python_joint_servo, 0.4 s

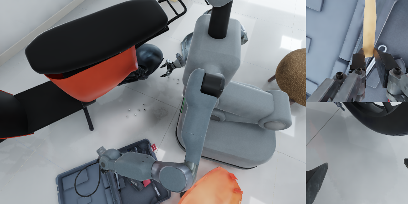R joints -105 56 30 91 25 8 -12, 285 -329 105, 77 23 -60, 27 -96 -2, 101. L joints 61 -26 -5 -78 -23 43 26, 403 538 133, 25 9 -96, -48 -85 -20, 15. Camera 94 626 1244, 13 -49 -86, -96 -27 1
right.servo_j([-1.832, 0.983, 0.515, 1.586, 0.431, 0.132, -0.209])
right.gripper.move(0.101)
left.servo_j([1.066, -0.456, -0.080, -1.366, -0.402, 0.744, 0.462])
left.gripper.move(0.015)

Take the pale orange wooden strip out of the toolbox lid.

left.servo_j([0.673, -0.308, 0.557, -1.510, -0.928, 0.744, 0.064])
left.gripper.move(0.000)
